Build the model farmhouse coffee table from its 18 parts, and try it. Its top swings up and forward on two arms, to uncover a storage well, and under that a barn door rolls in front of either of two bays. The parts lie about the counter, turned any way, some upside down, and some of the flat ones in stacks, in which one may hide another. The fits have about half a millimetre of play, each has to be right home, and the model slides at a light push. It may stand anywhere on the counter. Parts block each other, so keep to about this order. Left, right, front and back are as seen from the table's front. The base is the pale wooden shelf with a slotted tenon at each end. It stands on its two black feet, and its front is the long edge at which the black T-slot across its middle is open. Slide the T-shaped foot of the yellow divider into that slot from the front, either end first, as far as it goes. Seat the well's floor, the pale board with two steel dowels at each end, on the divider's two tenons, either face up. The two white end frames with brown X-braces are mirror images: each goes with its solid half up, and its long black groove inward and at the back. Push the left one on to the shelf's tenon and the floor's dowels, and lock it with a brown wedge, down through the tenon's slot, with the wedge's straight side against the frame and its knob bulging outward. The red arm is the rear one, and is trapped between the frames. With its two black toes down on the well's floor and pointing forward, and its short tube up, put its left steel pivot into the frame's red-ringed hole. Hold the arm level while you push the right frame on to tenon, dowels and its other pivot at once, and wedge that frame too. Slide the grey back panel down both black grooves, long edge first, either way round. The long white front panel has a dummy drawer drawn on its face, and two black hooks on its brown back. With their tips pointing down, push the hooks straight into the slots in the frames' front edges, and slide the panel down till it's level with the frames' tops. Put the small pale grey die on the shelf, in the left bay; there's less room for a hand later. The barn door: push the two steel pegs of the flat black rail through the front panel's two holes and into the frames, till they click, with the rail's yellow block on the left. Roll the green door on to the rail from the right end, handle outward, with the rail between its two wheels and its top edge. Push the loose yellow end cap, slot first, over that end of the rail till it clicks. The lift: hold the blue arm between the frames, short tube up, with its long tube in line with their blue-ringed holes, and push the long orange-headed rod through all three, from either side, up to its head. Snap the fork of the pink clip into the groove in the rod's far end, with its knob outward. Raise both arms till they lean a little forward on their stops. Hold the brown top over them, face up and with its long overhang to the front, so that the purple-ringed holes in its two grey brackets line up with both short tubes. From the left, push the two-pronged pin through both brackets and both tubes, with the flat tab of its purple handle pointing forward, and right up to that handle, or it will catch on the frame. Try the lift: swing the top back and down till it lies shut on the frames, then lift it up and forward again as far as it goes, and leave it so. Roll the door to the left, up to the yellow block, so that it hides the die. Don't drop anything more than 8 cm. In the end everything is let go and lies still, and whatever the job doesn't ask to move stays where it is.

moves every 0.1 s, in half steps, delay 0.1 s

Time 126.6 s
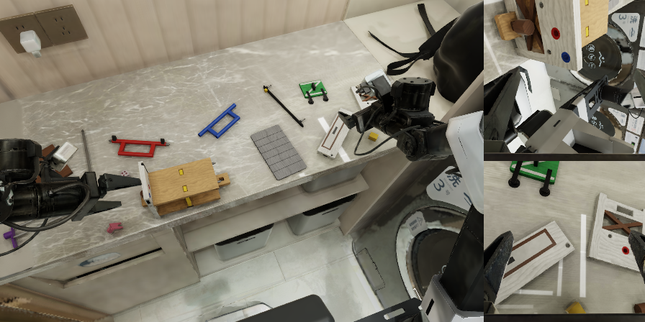C559 R569652381478554582589477539101 L442638313571559537562422506100

R508500503 L501488496
R504500501 L501488496
R504500501 L501488498
L501488498
R504502501 L501488498
L501490498
L501488498
L501488498
L501488498
L501488498
L501488498
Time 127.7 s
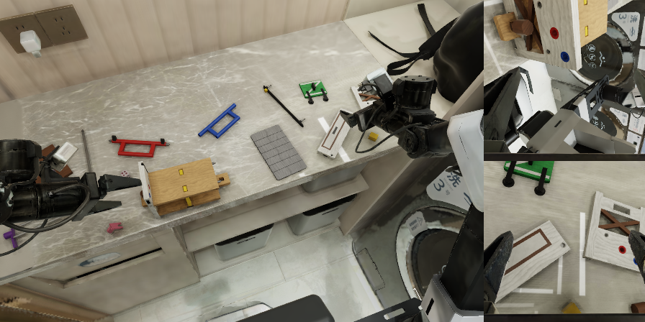C559 R570652381479554582590477538101 L443638312571559538562422506100

L501488498
R521506520494506504500 L504486499509506503500
R541512541489512509500 L506486500519512506500
R556516554487514508500 L510488501521514507500
R535508535492508504500 L506490500513508504500
R530510535492510506500 L507492498513508504500
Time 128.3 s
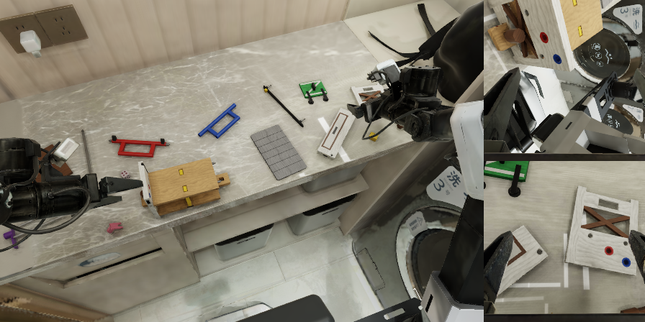C559 R579655389482559579593485532101 L444636312572558539565425492100

R536516545485514508500 L509490499519512506500
R543518556485516508500 L513490500521514507500
R538526559482520511500 L515488501525516508500
R528530562477524511500 L516486501528520509500
R515520543485514506500 L511490499519512506500
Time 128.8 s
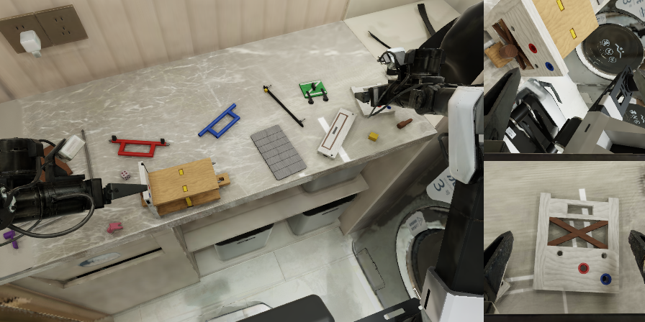C559 R586660401487570570598499518101 L447634313573555540568434468100

R504504520 L510490501519512506500
R501496503 L515488501527516509500
R501492503 L518486502532518511500
R500496500 L518486502532520511500
R500496500 L520488502532520511500
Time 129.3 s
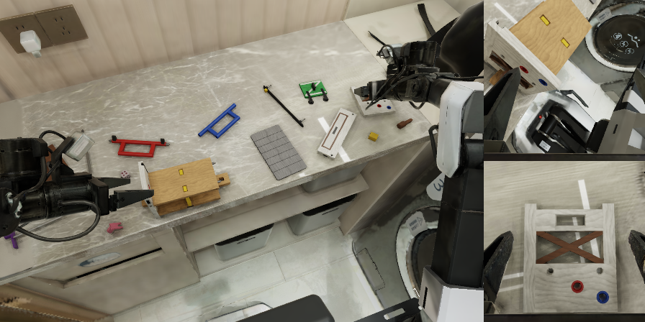C559 R587662403488572568599500517101 L450631314574552543566451444100

R500496500 L520488504532518511500
R500494500 L520488502532518511500
R500494500 L520486502532518511500
R499494502 L522488505532518511500
R499494502 L522488505532518511500
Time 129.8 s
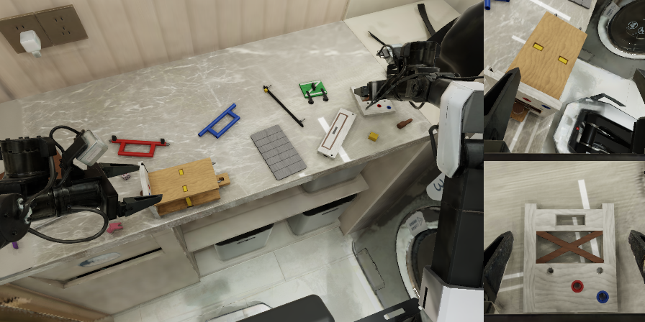C559 R587662403488572568599500517101 L455629315576547545559478423100

R500496500 L522490505532518511500
L522490505532516511500
R499496502 L522494505532516511500
R499496502 L521496507532516511500
R500496500 L523496508532516511500
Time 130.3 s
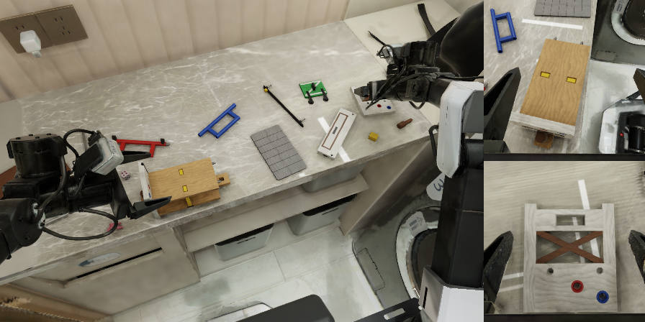C559 R587662403488572568599500517101 L459627317578541546547509412100

R500496500 L523494508534516511500
R500496500 L523494508534516511500
R500496500 L523496508532514511500
R500496500 L524496510532514513500
R500496500 L524496510532514513500
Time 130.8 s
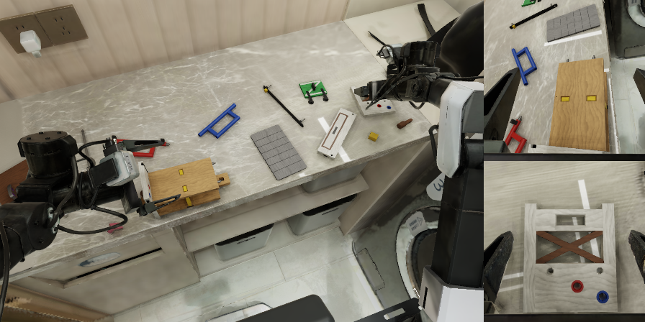C559 R587662403488572568599500517101 L465625319581536547532541415100

R499496502 L539492521523510508500
R499496502 L556488533515506505500
L550490527510504501500
L549496531
L553500538
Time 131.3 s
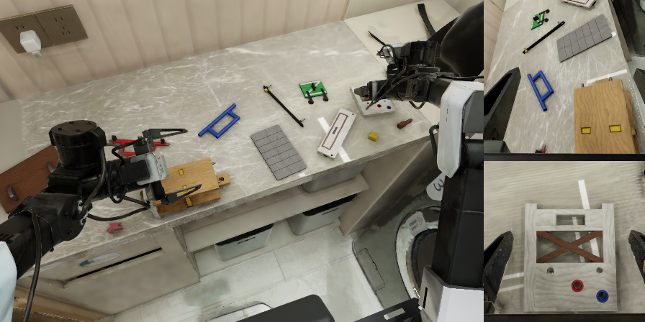C559 R587662403488572568599500517101 L475623325581533548526553420100

L557500538
L542502526
L530504525
L523506525
L524508523
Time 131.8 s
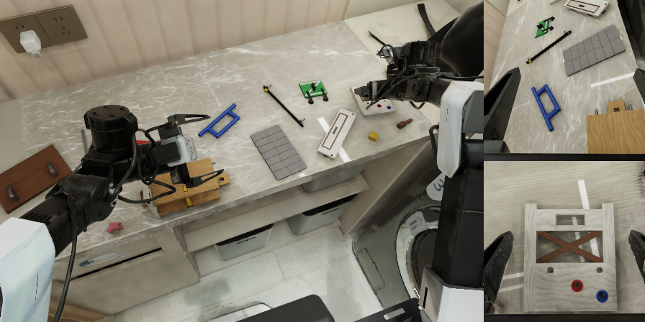C559 R587662403488572568599500517101 L485623333582532548526554420100

L519508519
L516506516
L512504515
L511504512
L511504512
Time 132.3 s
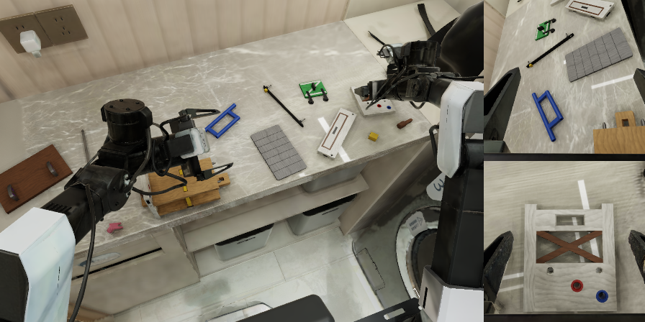C559 R587662403488572569599500517101 L489625337582532548526554420100

L511504512
L510504509
L505502504
hold
hold
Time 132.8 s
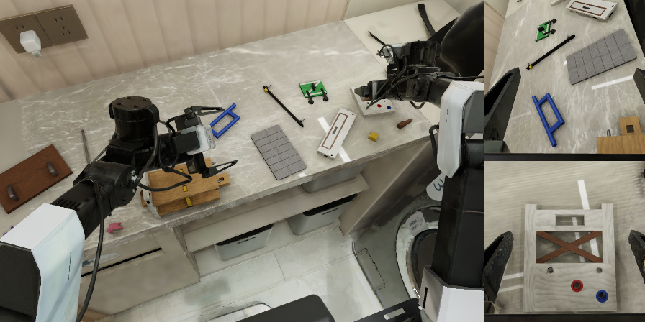C559 R587662403488572569599500517101 L490626338582532548526554420100

hold
R496512507
R491526516502498501500
R492534518
R491540514
R494530511
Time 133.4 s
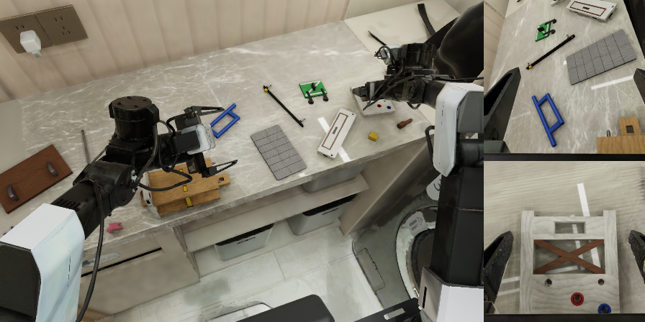C559 R586666406488571569599500517101 L490625338582532548526554420100

R495520509
R496512505
R497506503
R497504501502500501460
R496504501500500500460
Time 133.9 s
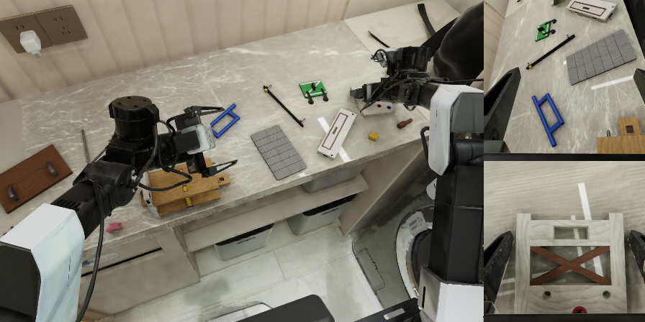C559 R586667408488570570599500517090 L490625338582532548526554420100

R496506499497500501460
R496506499497500501460
R496506499500498500460
R497496497
R497488497
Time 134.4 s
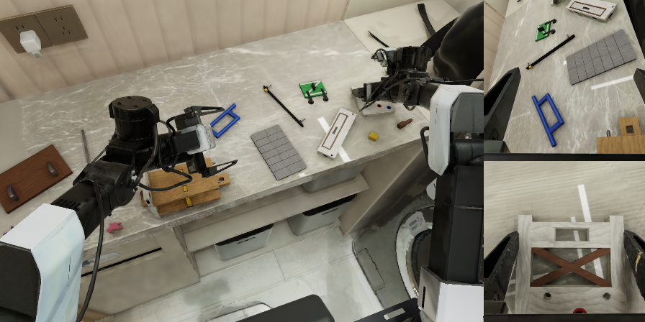C559 R586667408488570570599500517090 L490625338582532548526554420100

R501472498
R502456501
R503444503
R501444503
R502466501
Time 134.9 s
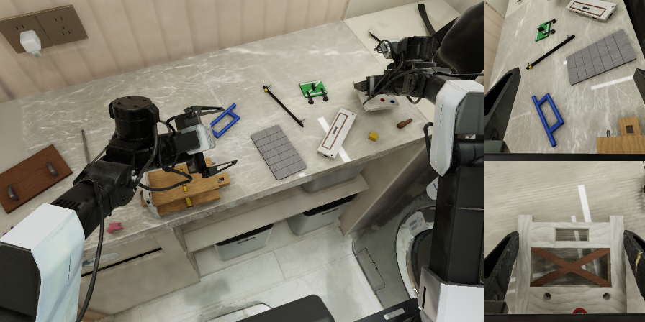C559 R586659407488571569599500517090 L490625338582532548526554420100

R502486501
hold
hold
hold
R484500491490508511490
R465500480482516523490
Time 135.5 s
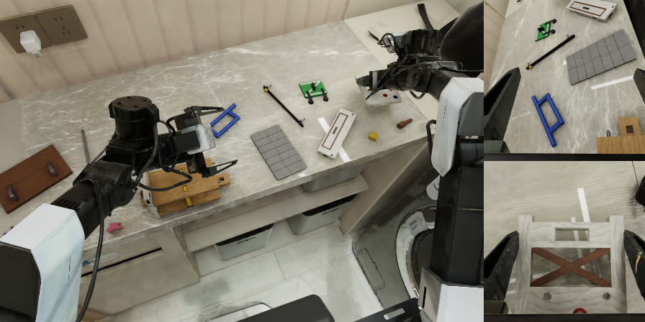C559 R586657406488572568599503514090 L490625338582532548526554420100

R448490472481518525490
R436486464480518523490
R433480461482516522490
R433478461485514520490
R446484465489510515490
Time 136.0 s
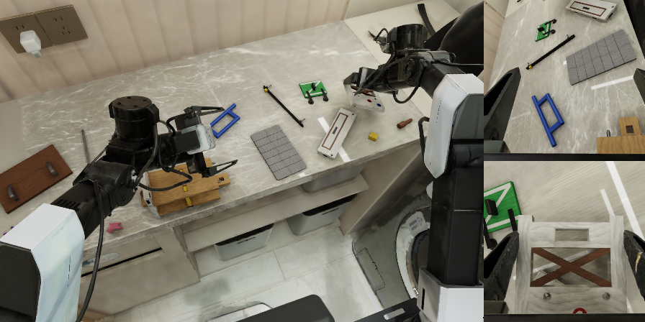C559 R572654398481579558596526495090 L490625338582532548526554420100

R445490463487508515490
R440488459486512516490
R433486459487510515490
R432484457487510515490
R434484457487510515490
